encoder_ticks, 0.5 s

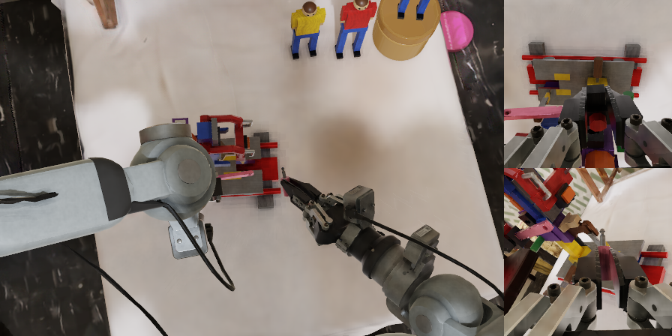R joints -91 52 3 104 53 13 -5, 359 -91 153, 80 51 -31, 29 -79 -53, 12. L joints -25 -59 87 -112 28 -7 61, 373 51 188, 18 -6 -98, 11 99 -4, 16. Camera 107 33 1359, 23 -6 -97, -25 -97 0
1013,2636,2082,3234,2647,2194,1992,12,1764,1375,3036,779,2363,1971,2745,16

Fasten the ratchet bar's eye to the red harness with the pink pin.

1013,2636,2082,3234,2647,2194,1992,0,1764,1359,3050,761,2420,1976,2757,0
